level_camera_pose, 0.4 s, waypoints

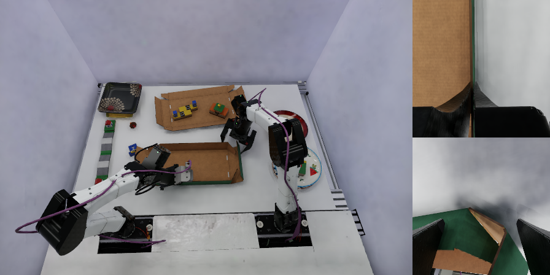R 128 923 506, -17 99 -2, 91 14 -39, 92. L -115 908 324, 63 77 10, 4 10 -99, 3. Camera 953, 0 86 51, 100 -1 0
R532731377483599498591514461092 L471727331563577510504510401003

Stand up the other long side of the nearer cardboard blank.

R531730373483598497591515462092 L471727332562578511505510401000
